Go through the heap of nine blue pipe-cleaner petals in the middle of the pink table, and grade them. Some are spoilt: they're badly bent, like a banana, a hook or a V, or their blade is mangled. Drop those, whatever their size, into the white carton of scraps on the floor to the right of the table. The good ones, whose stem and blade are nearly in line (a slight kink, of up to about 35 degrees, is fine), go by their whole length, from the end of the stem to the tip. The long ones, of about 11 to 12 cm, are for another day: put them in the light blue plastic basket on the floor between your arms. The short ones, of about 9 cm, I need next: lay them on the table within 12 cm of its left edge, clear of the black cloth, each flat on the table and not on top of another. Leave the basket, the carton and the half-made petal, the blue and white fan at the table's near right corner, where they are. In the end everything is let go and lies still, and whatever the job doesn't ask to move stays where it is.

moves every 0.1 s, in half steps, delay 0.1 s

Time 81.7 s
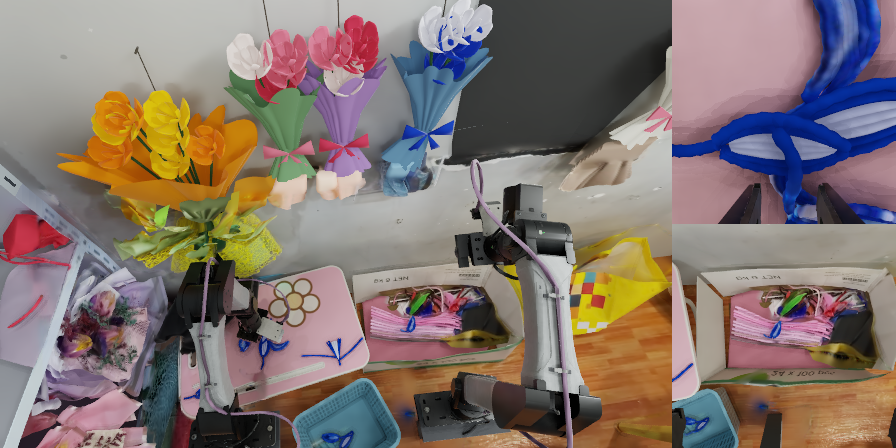C555 R576673349497590544600500507090 L430787340499600499474499403025

L494514497
L494510497
L494510497
L497508495
L501504496
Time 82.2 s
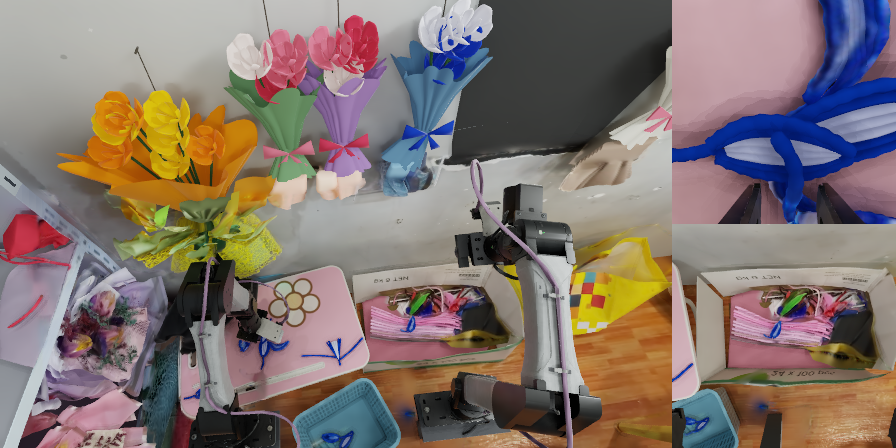C555 R576673349497590544600500507090 L429788340499600500474499403025

hold
hold
L503500496
L503502496
L501502494
L501500494
L503500496
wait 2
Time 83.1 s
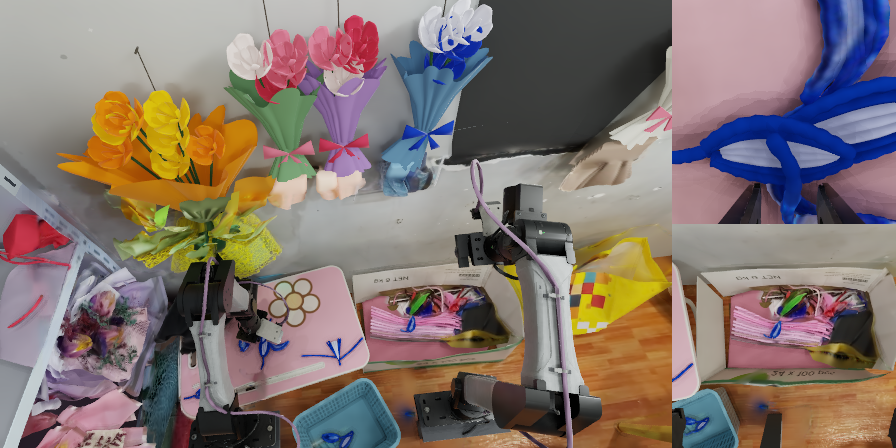C555 R576673349497590544600500507090 L429789340499600500474500403025

hold
L500500498498498500475
L500500498498498500475
L500500498498498500492
L500500498498500500494
L500500498498500500494
